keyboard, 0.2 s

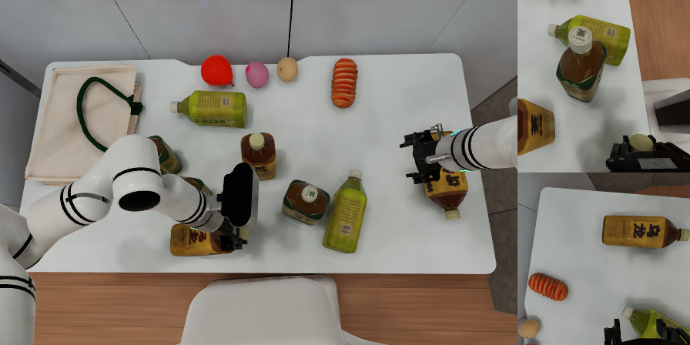R 263 618 184, -7 98 20, 18 21 -96, 53. L -63 698 54, 32 94 -14, -5 -13 -99, 30. Camera 848, -4 97 25, 100 4 0

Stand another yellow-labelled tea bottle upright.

R> d24 f16 s14 i1 q13 l3 L> a23 r26 s2 i2 e1 l2 x30
